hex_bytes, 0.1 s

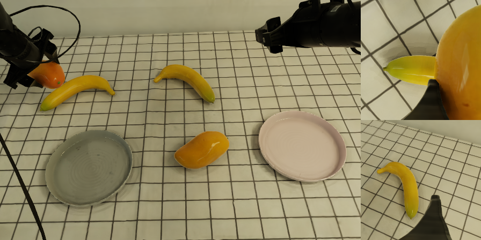R 163 328 461, -35 57 75, 92 3 40, 65. L -339 477 533, 2 92 39, 50 -34 79, 61. Camera 579, -3 78 62, 100 4 0

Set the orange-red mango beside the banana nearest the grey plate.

7FB7D88B08257EB7DF5C18757A77FF800800800CDD
